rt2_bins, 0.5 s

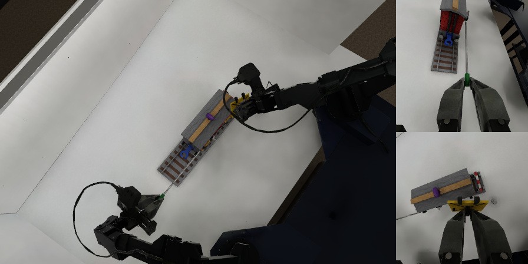R 251 -79 223, 37 4 -93, -34 -92 -17, 7. L 298 301 136, -24 -76 -60, -95 4 32, 9. Camera 177 251 1280, 13 -17 -98, -80 -60 0

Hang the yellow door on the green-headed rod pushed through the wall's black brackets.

0 113 162 98 104 88 151 255 128 128 128 128 128 128 255
